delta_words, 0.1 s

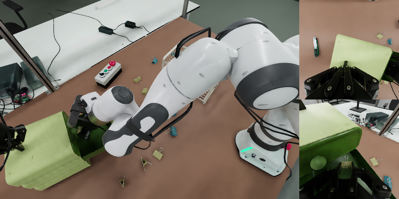R -301 674 294, -63 77 1, 1 0 100, 39. L -437 546 173, 1 100 0, 72 -1 69, 0. Camera 780, 0 83 56, 100 0 0

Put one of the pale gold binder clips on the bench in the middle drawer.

R left 1 up 2 near 1 tipaway 0 close 39 L down 9 tipaway 0 close 1
